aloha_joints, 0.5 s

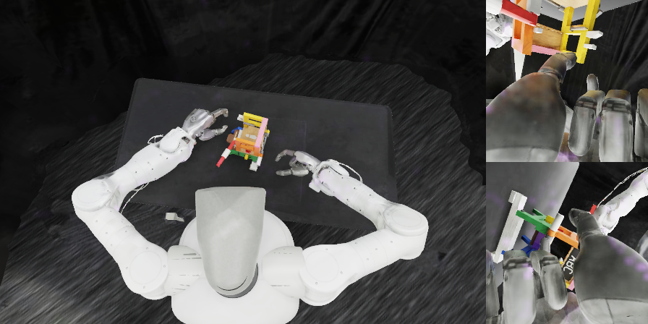R joints 67 -66 -17 96 -50 -5 19, 383 -159 128, -18 86 -47, -95 -2 32, 50, tips -51 -67 201, -48 -127 201, -24 -78 98, -3 -82 92, 18 -87 80. L joints 78 -50 -13 92 -80 -29 5, 532 57 231, 32 -73 -60, 87 -3 50, 31, tips -46 73 197, -45 112 197, -25 75 101, -5 78 96, 15 80 86. Camera 42 -27 1288, 30 1 -96, 2 -100 -1
[1.368, -0.879, -0.219, 1.600, -1.403, -0.514, 0.089, 0.33, -0.046, 0.073, 0.197, -0.045, 0.112, 0.197, -0.025, 0.075, 0.101, -0.005, 0.078, 0.096, 0.015, 0.080, 0.086, 1.174, -1.154, -0.298, 1.678, -0.874, -0.087, 0.326, 0.52, -0.051, -0.067, 0.201, -0.048, -0.127, 0.201, -0.024, -0.078, 0.098, -0.003, -0.082, 0.092, 0.018, -0.087, 0.080]

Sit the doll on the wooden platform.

[1.368, -0.879, -0.219, 1.600, -1.403, -0.514, 0.089, 0.35, -0.045, 0.074, 0.197, -0.045, 0.112, 0.197, -0.025, 0.075, 0.101, -0.005, 0.078, 0.096, 0.015, 0.081, 0.086, 1.184, -1.179, -0.311, 1.673, -0.924, -0.119, 0.270, 0.59, -0.051, -0.066, 0.201, -0.048, -0.128, 0.202, -0.024, -0.078, 0.098, -0.003, -0.082, 0.092, 0.018, -0.087, 0.080]
